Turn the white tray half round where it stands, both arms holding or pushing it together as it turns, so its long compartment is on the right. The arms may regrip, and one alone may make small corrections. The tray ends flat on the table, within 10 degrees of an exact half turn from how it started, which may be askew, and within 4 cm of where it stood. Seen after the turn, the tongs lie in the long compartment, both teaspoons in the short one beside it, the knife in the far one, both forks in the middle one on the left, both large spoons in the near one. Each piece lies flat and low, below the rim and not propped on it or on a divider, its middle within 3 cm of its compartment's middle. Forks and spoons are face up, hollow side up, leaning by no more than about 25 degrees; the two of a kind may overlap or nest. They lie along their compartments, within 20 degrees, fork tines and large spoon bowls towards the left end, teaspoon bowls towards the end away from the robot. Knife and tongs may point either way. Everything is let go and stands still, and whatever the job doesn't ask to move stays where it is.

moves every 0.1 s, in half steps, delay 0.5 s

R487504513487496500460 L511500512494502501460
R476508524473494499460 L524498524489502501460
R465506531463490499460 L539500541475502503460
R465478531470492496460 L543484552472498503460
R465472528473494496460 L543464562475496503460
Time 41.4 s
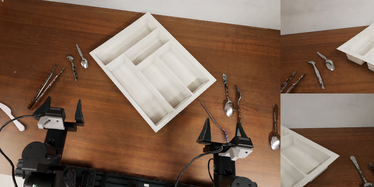C575 R564642265514511598599500486094 L437646284506514599599513492094

R463478527471494495475 L545460566478494503475
R477472523484500498493 L527460550489494501493
R477470523484500500500 L531468551486494502500
R471474523480498499500 L538476555479496504500
R474470523486500502500 L534470550486498502500
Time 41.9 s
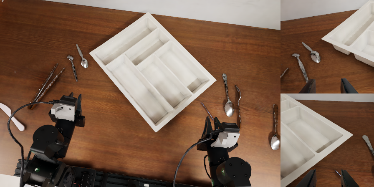C575 R556650269505540592600496496007 L447649291512535593597514482008

R470472525486498502500 L537476553483498502500
R466476524480498499500 L545476556480500502500
R470474525486498502500 L540474552486498502500
R468474528486498502500 L545478553486500502500
R463482524480498499500 L549484557479500504500
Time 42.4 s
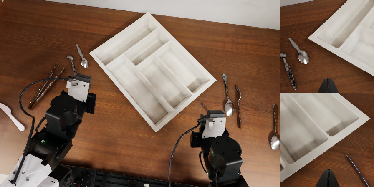C575 R550652271502560580600492504000 L456649301511552584597514478000

R466472527487498500500 L543484552486500502500
R465478528484498500500 L546486555484500500500
R462484526478496498500 L552492557478502503500
R464480530487498500500 L549492551484502500500
R459484529484496500500 L553498552484504500500
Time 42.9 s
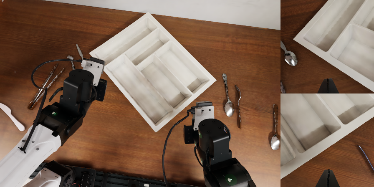C575 R544655272501575566599490510000 L464650309510568572595514474000

R454488525477494500500 L556504552478504503500
R459486526484496500500 L551500551484504500500
R453492527483494502500 L553508552482504501500
R450496524477494500500 L556514552476504504500
R454494525483496502500 L550510550484504500500
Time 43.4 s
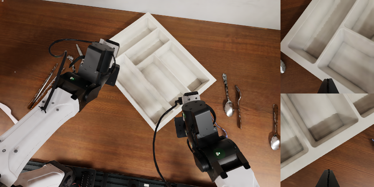C575 R539657273503587549598487517000 L472651317507580560595514471000

R454500525482494501500 L551522548483504502500
R454502522477494500500 L551524545478504505500
R456502526483494502500 L548518549483504502500
R459506523483494502500 L543528539483504502500
R462504519484494500500 L534526535486504502500
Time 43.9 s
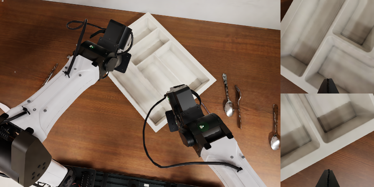C575 R533660276507595530596486524000 L481656327504589545593513466000

R463506521484494500500 L534524537489504501500
R465506518487494500500 L529524528489504501500
R472508516492494501500 L522524520492504501500
R475508516493494502500 L518520516
R479508514493494502500 L513520513497504500500
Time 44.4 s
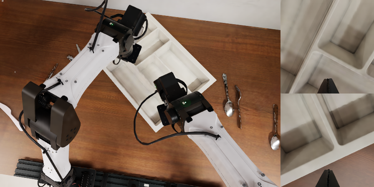C575 R528664277510599513595486530000 L487661334500595530592512462000

R480508515493494502500 L511520512494504501500
R482508513496494502500 L511520512494504501500
R483508515496496502500 L508522512
R483506515496496502500 L507520511497504500500
R483500515 L505512509
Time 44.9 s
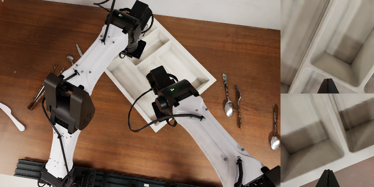C575 R526668278513599503593487533000 L490666337498597524591511461000

R483496515 L505508507
R483492515 L505506507
R483492515 L503506505
R484494513 L503506505
R484494513 L503506505
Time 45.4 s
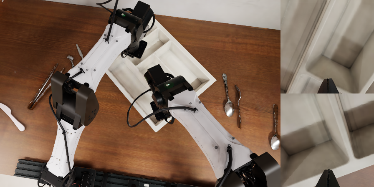C575 R526671278514599498593487536000 L491669338498598521591511460000

R487496510 L503506505
R491498505 L500504503
R496500502
hold
hold
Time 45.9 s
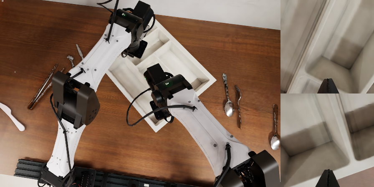C575 R525670279513599499593488536000 L491669338498598521591511459000

hold
hold
hold
R502512501 L500514503496498502500
R503526500 L502528504495500503500
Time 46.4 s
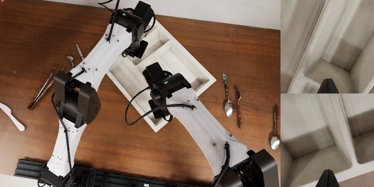C575 R524670279512599499593489536000 L491669338498598521590510459000

R507540498 L501544506492500504500
R512552489 L498550506492500504500
R518560481494500498500 L497546508
R522560482492502497500 L494540508
R531544481492502497500 L485528506
R536532480492502497500 L472528500
R542522485495506496500 L466520491495498503500
R543516491497508498500 L470506486495498503500
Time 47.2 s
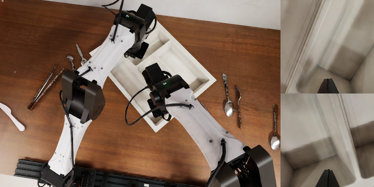C575 R523675281511599502592489537000 L492677339496599516590511458000

R549512496500512497500 L473492476492496504500
R560508499501516498500 L466484465489496504500
R572506506504522498500 L459480452483494505500
R586504517508526496500 L452480439478494508500
R594500529511530496500 L454480435478494508500
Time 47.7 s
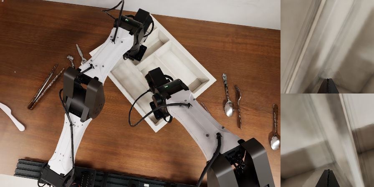C575 R526680280512599500593489536000 L490683340496599515590510457000

R595496535511530496500 L461480436481494505500
R592496542511528496500 L471478436485496503500
R590498551511526496500 L477476439487498500500
R583498566511524496500 L488474442491500498500
R578502572510522497500 L498474442494502495500
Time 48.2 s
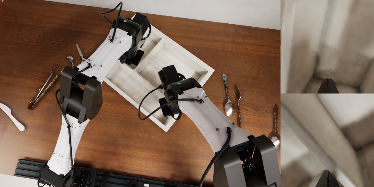C575 R536682284509600501597492524000 L485684331492600503590509457000

R557502553508514496500 L500476459
R550500555507512498500 L508476458499504494500
R547500566507512501500 L516478451499508494500
R549500580507512501500 L522478441498512493500
R546500580506510502500 L527480437497514490500
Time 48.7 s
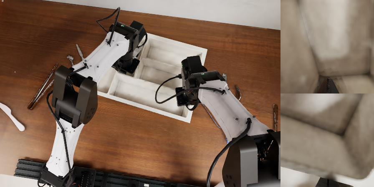C575 R550682294507600505599492507000 L481683320489599492589506456000

R535500579505506504500 L527480440497514490500
R528500581505506504500 L530480440496514489500
R520500585506504505500 L534482441496516489500
R514502585508502506500 L540484440496518489500
R508502580511500506500 L540486443496518489500
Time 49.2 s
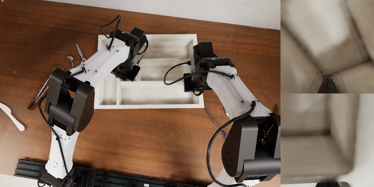C575 R556682308507599508600493501000 L484683312492599490587503451000

R504504569509500505500 L540484450496516489500
R502504555506500505500 L532484456496512489500
R505506535 L522484466497508490500
R503506528505502504500 L518484471499506492500
R500506526505500504500 L518482474501506493500
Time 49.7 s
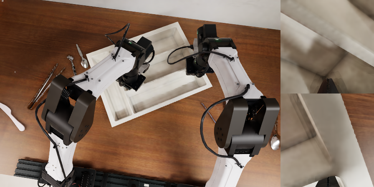C575 R558682326504599512600496501000 L490682303494599488582498443000

R499508527 L521482473501506493500
R500508523503500502500 L518482474501506493500
R501508521 L517482475501506493500
R501508518503500502500 L516482477501506493500
R501508518 L516482477501506493500
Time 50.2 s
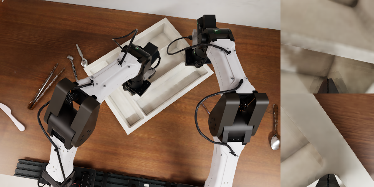C575 R557682334502599516600498501000 L494683299496599487579495439000

R501508518503500502500 L516484477501506493500
R499510514 L512482479501504493500
R501510508 L508482481501504493500
R500510503 L507482482499502494500
R502510501 L505482484499502494500
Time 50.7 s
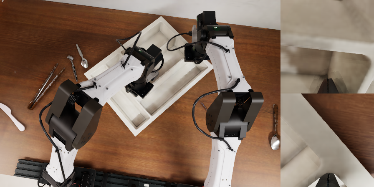C575 R556682338501598519600499502000 L497683297497599487577494436000

R502510501 L507482485501502493500
R502510501 L506484487
R502510501 L506488489
R502506501 L504496495
hold
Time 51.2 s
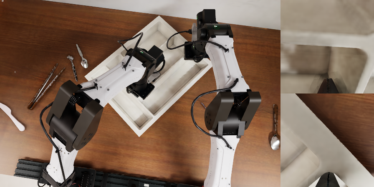C575 R556682340500598520600499502000 L497682296498599487576493435000

hold
hold
R501456508510500500500 L507478511504500498500
R503414515517500501500 L514452521508500493500
R502390507517500501500 L516432528511500493500
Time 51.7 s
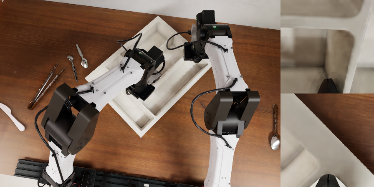C575 R556683340500598519600499502000 L498680295500599487575491435000

R500364500518500499500 L515416530511500493500
R499358489514498498500 L508414529511498496500
R500362484512494497500 L500420526511496499500
R493394474508492496500 L493436525512494502500
R481426462504490495500 L487448526513492503500
R465448439497486495500 L476462530515490504500
R449464426493482492500 L466472537513488506500
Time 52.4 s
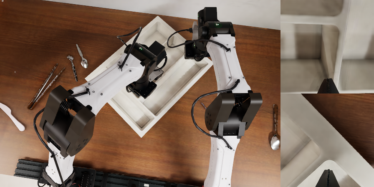C575 R556675339500598520600500502000 L500671296503599487575489435000

R449468429493484492500 L461478536513488506500
R452468429495484491500 L450488540512486507500
R456470427495484491500 L445494540513486510500
R458472421496484489500 L440500540511486512500
R469470437500486490500 L449502536511488512500
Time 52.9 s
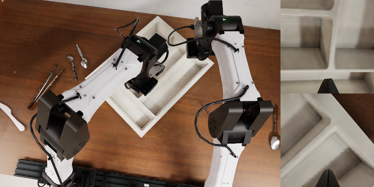C575 R551667332499598518600500508000 L500663296505599489575489435000

R467468435500486490500 L452500541513488510500
R465468431500486490500 L456498549515488510500
R459470424499484489500 L455498556515488510500
R469470442502488488500 L459498549513490510500
R469472442503488490500 L466498559515488510500
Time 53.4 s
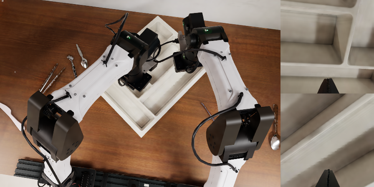C575 R540667318499599510598499520000 L494663299504600492579491439000

R470476435502488488500 L471500574518488509500
R463478422499486489500 L473500588520486511500
R472474439502490491500 L472508577514486511500
R473476440502492491500 L473520576513484513500
R473478435500492490500 L478520582513482513500
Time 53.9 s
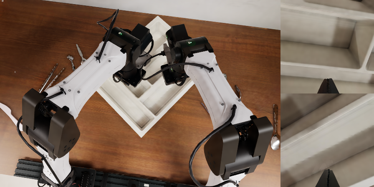C575 R530667308501600507595497530000 L490663304504600496582494443000

R463482425500488490500 L479518593516480512500
R473480438502492491500 L476518578513482513500
R477482436502492491500 L471520572510482513500
R477484433500492490500 L474520574511482512500
R470486428500490490500 L475522577513482513500
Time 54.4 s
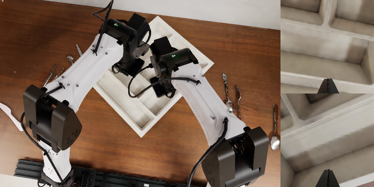C575 R521667296504600503591495541000 L490661316505600505584499446000

R479484440502492491500 L471524562509482515500
R490486448502496491500 L469528552507484513500
R495486455502498491500 L470528550507484513500
R496488456502498491500 L468528546506484512500
R500488459503498492500 L468528544506486512500
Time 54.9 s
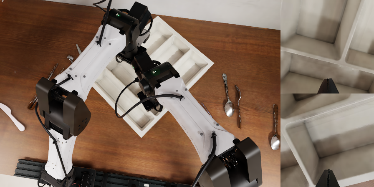C575 R511668284506600501586494551000 L491661328505599513588502452000

R506486464503498492500 L469526539506486512500
R510482475505500494500 L469524532504488511500
R513486480505500494500 L469526529503488512500
R515492481505502494500 L468530528503488512500
R516496480505500494500 L468536528503488512500
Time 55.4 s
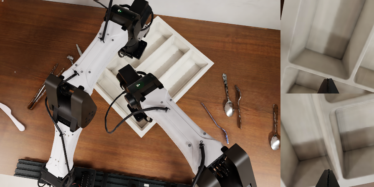C575 R505669277508600499583494555000 L491663334503599516590504456000

R514498483505500494500 L468538528503488512500
R512496484505500494500 L468540528503490512500
R513490487507500495500 L466542524500490513500
R514490488507502495500 L464540520500490513500
R517488488505502494500 L465538518500490513500
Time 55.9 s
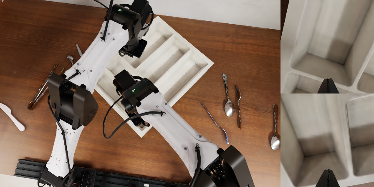C575 R504670274509600498582494557000 L491664335503599517590505457000

R516486490505502494500 L465538515499490514500
R516486490507502495500 L465532515499490514500
R516486490507502495500 L465532515500490513500
R513486493505502497500 L470526515500492510500
R507488498 L480516509499494507500
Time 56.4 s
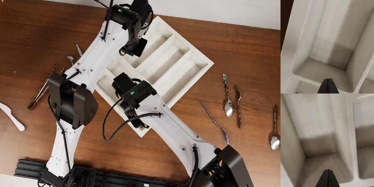C575 R504672273509600498582494557000 L491665337503598519590505458000

R506494499 L492508504
R502500497
L504494501
L506490502
L506490502
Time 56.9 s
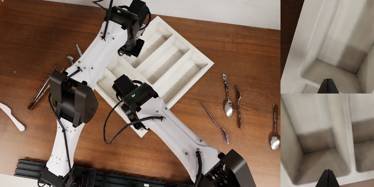C575 R505670273511599500582491556000 L487669339497598518592510461000

L506494502
L504500498
hold
hold
R502514501 L500514500497502500500
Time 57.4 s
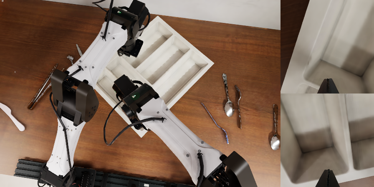C575 R505670273511599501582490556000 L487669339496598519592511462000

R505528504 L498528503494500501500
R506542502 L498544506492500501500
R508548503 L497552508490500503500
R510552503 L495550506493500502500
R513556503 L493546509
R522550502494500498500 L482530506
R531544499492500497500 L473526502
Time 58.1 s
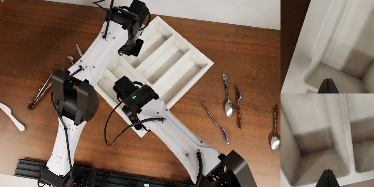C575 R506673272511599501582490556000 L487672340496598517592511462000

R537534501492502497500 L469520488493502499500
R534524502495504496500 L474502487496502499500
R540518504498508499500 L477486477493500499500
R550514504501510498500 L472478468490498500500
R568508508501516498500 L467474461487498500500
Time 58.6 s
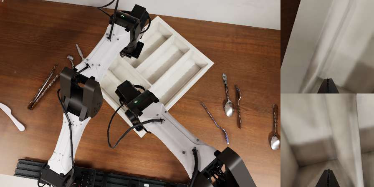C575 R507679272510599503582490556000 L486681341494599514592511463000

R580504512504522498500 L460470453483496502500
R585504522508526499500 L461472449483496502500
R587504528510528500500 L463474447484496500500
R591504534508528499500 L471474446487498500500
R591504537508530499500 L477474446488498498500
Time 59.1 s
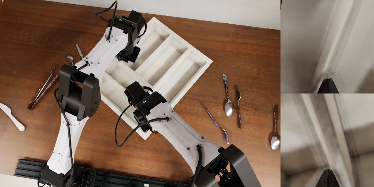C575 R514682271510599501585491551000 L483685337492599508592510462000

R590504544508530499500 L485476445491500495500
R589504548509530502500 L492476445492502494500
R586504556509528502500 L501476447495506493500
R582506560508526503500 L508478448497508490500
R557506548504516501500 L510478462499506492500
